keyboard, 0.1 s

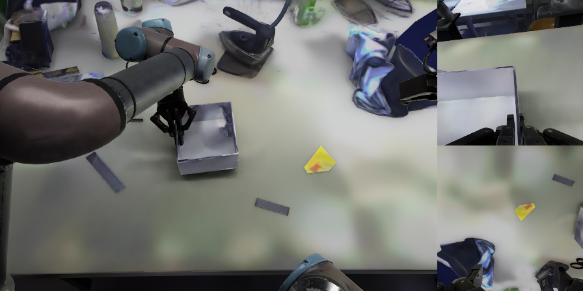R 364 431 376, 1 87 49, -100 2 0, 87. L -98 789 518, 17 74 -65, -98 17 -6, 7. Camera 856, 1 84 54, 100 -2 0

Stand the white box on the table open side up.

L> a1 f1 j1 x1
